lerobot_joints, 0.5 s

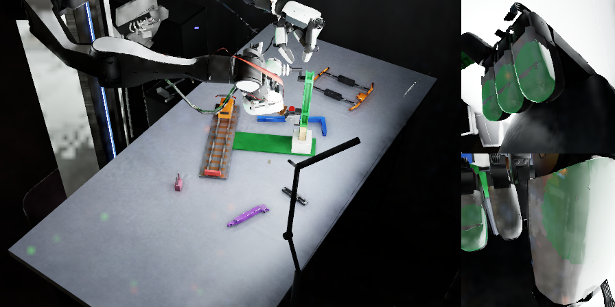R joints 2 -104 117 29 -76 21, 470 111 254, 4 100 3, 1 -4 100, 21, tips 34 95 72, 35 48 77, 22 75 8, 38 73 -4, 53 71 -16. L joints 28 -34 44 119 42 -95, 477 226 224, 37 -74 -56, 93 26 27, 23, tips 27 -98 78, 26 -48 80, 19 -74 16, 36 -73 4, 52 -73 -7. Camera 999 -866 1044, -40 59 -70, 83 56 0
{"right_j1.pos": 2.1, "right_j2.pos": -103.6, "right_j3.pos": 117.3, "right_j4.pos": 29.2, "right_j5.pos": -75.9, "right_j6.pos": 21.0, "right_grip.pos": 23, "right_thumb_x.pos": 34.0, "right_thumb_y.pos": 95.1, "right_thumb_z.pos": 71.8, "right_index_x.pos": 34.8, "right_index_y.pos": 48.3, "right_index_z.pos": 76.7, "right_middle_x.pos": 21.7, "right_middle_y.pos": 75.0, "right_middle_z.pos": 8.3, "right_ring_x.pos": 38.1, "right_ring_y.pos": 72.6, "right_ring_z.pos": -4.4, "right_little_x.pos": 53.3, "right_little_y.pos": 70.8, "right_little_z.pos": -16.1, "left_j1.pos": 27.6, "left_j2.pos": -33.9, "left_j3.pos": 43.7, "left_j4.pos": 119.4, "left_j5.pos": 41.8, "left_j6.pos": -94.8, "left_grip.pos": 24, "left_thumb_x.pos": 26.9, "left_thumb_y.pos": -97.7, "left_thumb_z.pos": 78.5, "left_index_x.pos": 26.1, "left_index_y.pos": -48.3, "left_index_z.pos": 79.9, "left_middle_x.pos": 19.1, "left_middle_y.pos": -73.8, "left_middle_z.pos": 16.0, "left_ring_x.pos": 35.5, "left_ring_y.pos": -73.3, "left_ring_z.pos": 4.2, "left_little_x.pos": 51.8, "left_little_y.pos": -73.2, "left_little_z.pos": -7.4}

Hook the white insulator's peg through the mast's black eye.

{"right_j1.pos": 2.5, "right_j2.pos": -103.4, "right_j3.pos": 117.8, "right_j4.pos": 29.6, "right_j5.pos": -76.4, "right_j6.pos": 21.0, "right_grip.pos": 3, "right_thumb_x.pos": 34.0, "right_thumb_y.pos": 95.4, "right_thumb_z.pos": 71.9, "right_index_x.pos": 34.8, "right_index_y.pos": 48.3, "right_index_z.pos": 76.7, "right_middle_x.pos": 21.8, "right_middle_y.pos": 75.1, "right_middle_z.pos": 8.3, "right_ring_x.pos": 38.1, "right_ring_y.pos": 72.6, "right_ring_z.pos": -4.4, "right_little_x.pos": 53.3, "right_little_y.pos": 70.8, "right_little_z.pos": -16.1, "left_j1.pos": 27.6, "left_j2.pos": -33.9, "left_j3.pos": 43.7, "left_j4.pos": 119.4, "left_j5.pos": 41.8, "left_j6.pos": -94.8, "left_grip.pos": 31, "left_thumb_x.pos": 27.0, "left_thumb_y.pos": -97.1, "left_thumb_z.pos": 78.4, "left_index_x.pos": 26.1, "left_index_y.pos": -48.3, "left_index_z.pos": 79.9, "left_middle_x.pos": 19.1, "left_middle_y.pos": -73.8, "left_middle_z.pos": 16.0, "left_ring_x.pos": 35.5, "left_ring_y.pos": -73.3, "left_ring_z.pos": 4.2, "left_little_x.pos": 51.8, "left_little_y.pos": -73.2, "left_little_z.pos": -7.4}
